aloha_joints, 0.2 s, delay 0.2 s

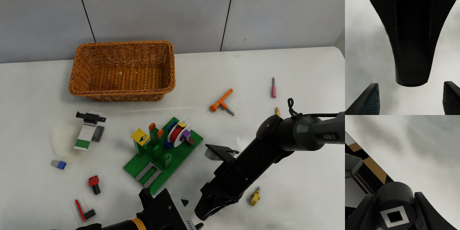R joints 24 103 -35 59 58 -49, 127 -68 65, -42 62 -66, 21 -65 -73, 31. L joints -73 96 -19 -7 -34 -9, 113 -29 82, 29 -74 -61, -89 -45 13, 51. Camera -1 15 684, 52 -4 -85, -9 -100 0
[-1.275, 1.674, -0.334, -0.117, -0.588, -0.149, 0.51, 0.418, 1.790, -0.615, 1.033, 1.016, -0.849, 0.31]

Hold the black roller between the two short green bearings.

[-1.270, 1.760, -0.397, -0.106, -0.619, -0.170, 0.52, 0.418, 1.790, -0.615, 1.033, 1.016, -0.849, 0.00]
